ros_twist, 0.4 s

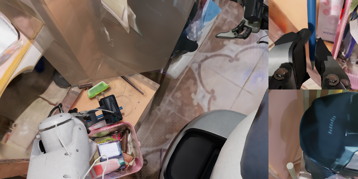R 251 -351 158, 93 25 -28, 27 -96 3, 121. L 438 88 103, 8 -21 -97, -75 63 -20, 4. Camera 280 82 1078, 8 -15 -99, -88 -48 0

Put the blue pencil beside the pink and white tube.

right_twist: {linear: {x: 0.000, y: 0.000, z: 0.000}, angular: {x: 0.00, y: 0.00, z: 0.00}}
right_gripper: {position: 0.121}
left_twist: {linear: {x: 0.053, y: -0.092, z: -0.146}, angular: {x: -0.16, y: -0.09, z: -0.01}}
left_gripper: {position: 0.000}
